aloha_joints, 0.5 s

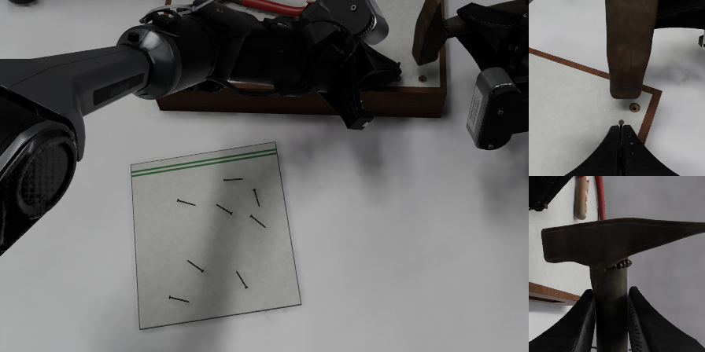R joints 9 122 -52 -37 -57 -67, 465 -120 118, 74 64 -20, 26 0 96, 21. L joints -27 130 -85 -81 32 110, 443 -38 71, 29 -74 -61, -93 -36 -1, 0. Camera 3 3 707, 44 11 -89, 7 -99 -9
[-0.474, 2.263, -1.490, -1.420, 0.564, 1.922, 0.00, 0.160, 2.122, -0.901, -0.650, -0.988, -1.177, 0.21]

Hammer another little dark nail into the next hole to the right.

[-0.473, 2.277, -1.472, -1.454, 0.562, 1.963, 0.00, 0.188, 2.100, -0.893, -0.612, -0.975, -1.178, 0.00]
